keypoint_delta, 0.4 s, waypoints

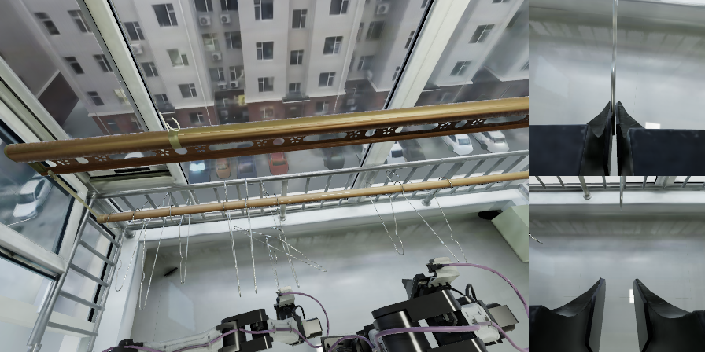R 413 784 221, -11 47 87, 99 2 11, 29. L 35 1139 250, -22 46 86, 97 3 23, 3. Camera 859, -2 78 63, 100 3 0

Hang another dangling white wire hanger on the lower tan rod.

R500500500495500500504500501 L519475486496502497505503499
